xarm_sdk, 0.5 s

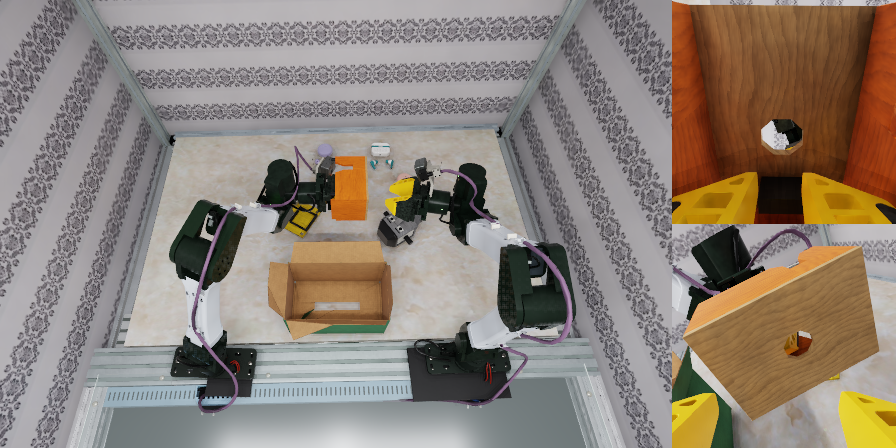R 344 -134 214, 26 96 -10, 87 -28 -40, 61. L 363 -37 201, -2 -100 0, 2 0 100, 22. Camera -151 2 956, 49 0 -87, -2 -100 -1
right.set_servo_cartesian([343.9, -133.8, 214.1, -104.0, -65.8, -2.6])
right.set_gripper_position(561)
left.set_servo_cartesian([363.2, -37.3, 201.0, 90.1, 1.1, -1.3])
left.set_gripper_position(201)

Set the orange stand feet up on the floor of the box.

right.set_servo_cartesian([345.9, -154.4, 180.7, -118.9, -24.1, -15.2])
right.set_gripper_position(511)
left.set_servo_cartesian([303.8, 42.6, 297.9, 104.4, -15.1, 14.1])
left.set_gripper_position(314)
